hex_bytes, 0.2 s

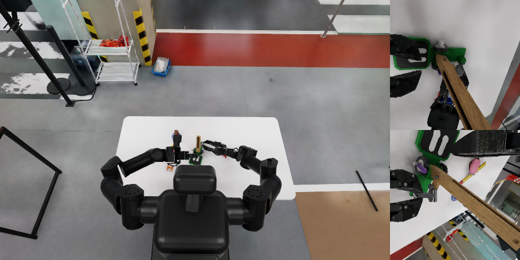R 74 1344 748, -75 41 52, 23 -57 79, 11. L 16 1327 647, 61 72 33, 79 -55 -26, 21. Camera 1384, 1 84 54, 100 -1 0

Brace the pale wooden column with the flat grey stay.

7FF7FF7FB8027FB80AFFF800800800800800800C34
